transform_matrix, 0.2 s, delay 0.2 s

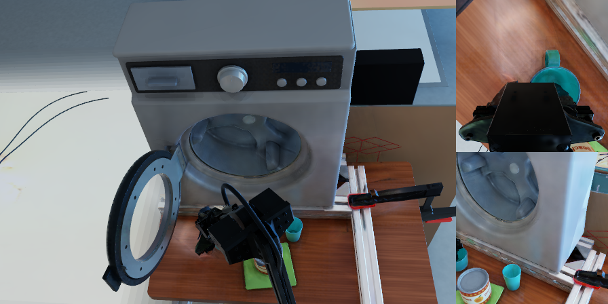R 220 184 45, 21 17 -96, 76 -64 5, 32. Camera -201 -3 925, 60 16 -78, 11 -99 -12
matrix: 0.613 0.763 0.206 0.220 0.746 -0.644 0.169 0.184 0.261 0.050 -0.964 0.045; gripper: 0.032

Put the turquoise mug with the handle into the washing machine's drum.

matrix: 0.611 0.763 0.213 0.221 0.745 -0.644 0.173 0.186 0.269 0.053 -0.962 0.039; gripper: 0.000
